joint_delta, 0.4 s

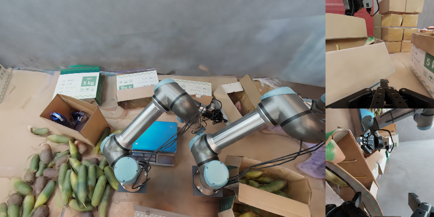R joints 20 -44 64 -42 -49 -71, 474 -596 366, 37 88 -29, 16 24 96, 88. L joints 41 -28 97 -218 -144 -154, 393 -374 203, -29 -91 -31, -95 30 1, 0. Camera -160 30 1272, 51 3 -86, 4 -100 -1

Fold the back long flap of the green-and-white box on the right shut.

R511409625358483546500 L500500500500500500499
